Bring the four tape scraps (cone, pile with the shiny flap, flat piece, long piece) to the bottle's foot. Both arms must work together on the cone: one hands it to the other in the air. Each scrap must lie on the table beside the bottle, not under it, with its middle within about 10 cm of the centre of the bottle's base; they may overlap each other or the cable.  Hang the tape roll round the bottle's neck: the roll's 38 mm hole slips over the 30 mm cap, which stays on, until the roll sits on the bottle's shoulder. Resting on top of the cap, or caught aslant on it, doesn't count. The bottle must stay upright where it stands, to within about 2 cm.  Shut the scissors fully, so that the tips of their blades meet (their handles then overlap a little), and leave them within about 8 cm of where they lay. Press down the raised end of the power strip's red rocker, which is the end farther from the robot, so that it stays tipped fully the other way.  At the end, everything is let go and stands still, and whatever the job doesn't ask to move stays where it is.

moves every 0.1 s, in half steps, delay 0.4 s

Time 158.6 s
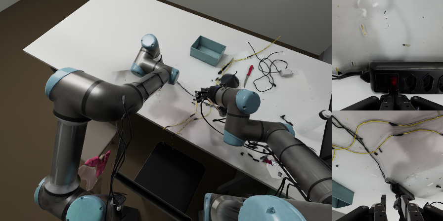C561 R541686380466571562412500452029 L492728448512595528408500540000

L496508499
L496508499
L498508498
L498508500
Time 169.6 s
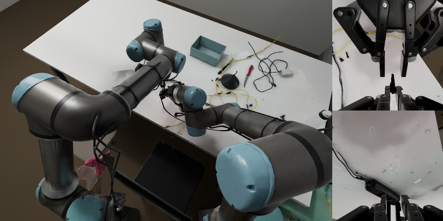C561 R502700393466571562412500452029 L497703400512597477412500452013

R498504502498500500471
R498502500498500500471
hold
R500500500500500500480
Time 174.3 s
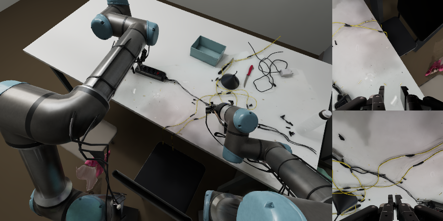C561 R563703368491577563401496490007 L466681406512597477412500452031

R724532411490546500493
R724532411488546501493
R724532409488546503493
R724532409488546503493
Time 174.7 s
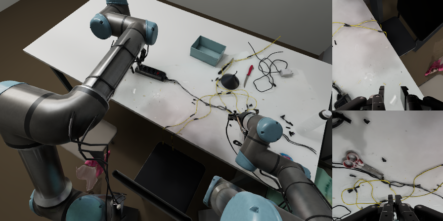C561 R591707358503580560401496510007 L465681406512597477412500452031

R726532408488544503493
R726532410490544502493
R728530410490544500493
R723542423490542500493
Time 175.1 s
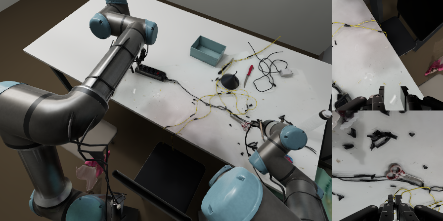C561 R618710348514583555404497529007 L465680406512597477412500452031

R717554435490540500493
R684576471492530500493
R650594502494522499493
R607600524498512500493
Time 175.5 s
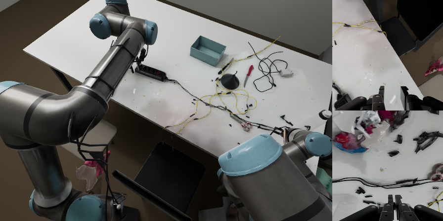C561 R645714337522585548411498546007 L465681406512597477412500452031

R575598535498506500493
R545582529
R525564521
R513544514
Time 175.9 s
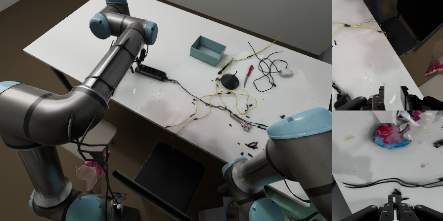C561 R668722333528587541418499558007 L465681406512597477412500452031

R506526507
R503514503500500500514
R502508502500500500514
R502504500500500500514
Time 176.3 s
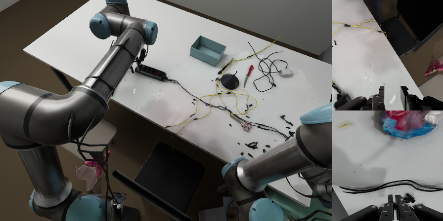C561 R675732336529587540419499559007 L465681406512597477412500452031

R502502500500500500514
R500500500500500500511
hold
hold
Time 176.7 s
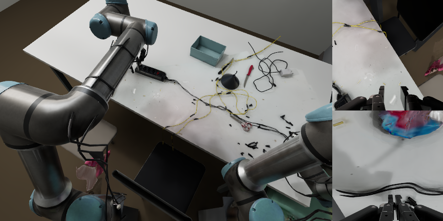C561 R676735337529587540419499559008 L465681406512597477412500452031

hold
R498488498
R497478495
R488446482
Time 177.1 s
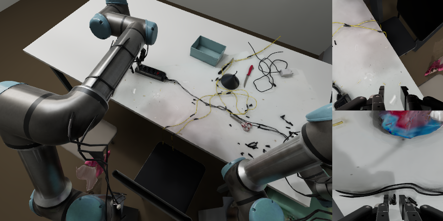C561 R676735337529587540419499559021 L465681406512597477412500452031

R479420470
R457390444500500500512
R440370421500500500512
R428368405500500500521
R421372398500500500521
R424392406500500500520
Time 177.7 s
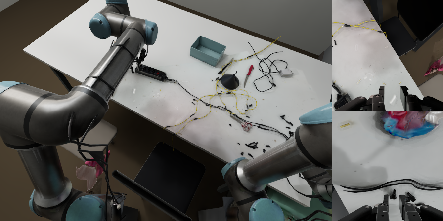C561 R675729335529587540419500559021 L465681406512597477412500452031

R431408417500500500515
R447434436500500500512
R459452454500500500508
R473472471
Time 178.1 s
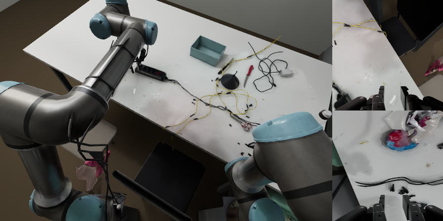C561 R668713325529587540419500559035 L465681406512597477412500452031

R484484483
R490494492
R495498495
R495500497
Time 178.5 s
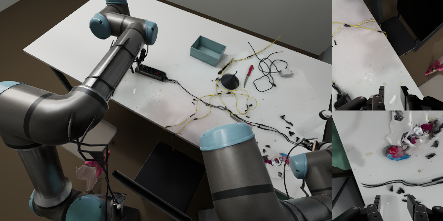C561 R661704316529587540419500559048 L465681406512597477412500452031

hold
hold
hold
hold
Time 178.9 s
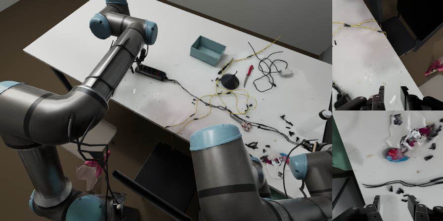C561 R660702315530587540419500559050 L465681406512597477412500452031

hold
hold
hold
hold
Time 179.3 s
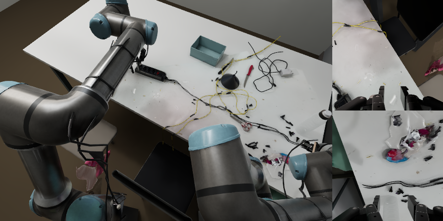C561 R659702314529587540419500559050 L465681406512597477412500452031

hold
hold
hold
hold
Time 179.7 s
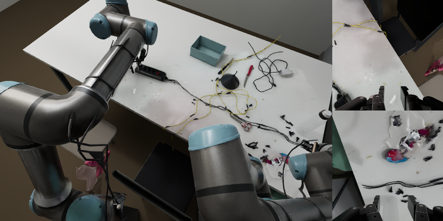C561 R659702314529587540419500559050 L465681406512597477412500452031

hold
hold
hold
hold
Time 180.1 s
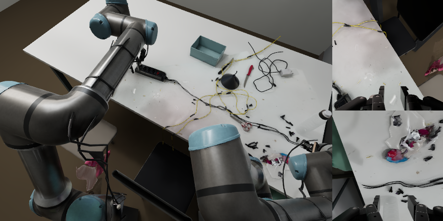C561 R659702314529587540419500559050 L465681406512597477412500452031

hold
hold
hold
hold
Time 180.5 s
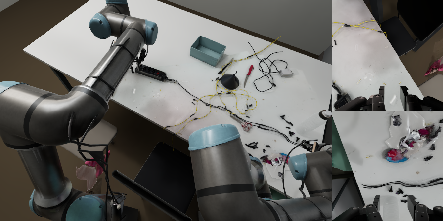C561 R659702315529587540419500559050 L465681406512597477412500452031

done
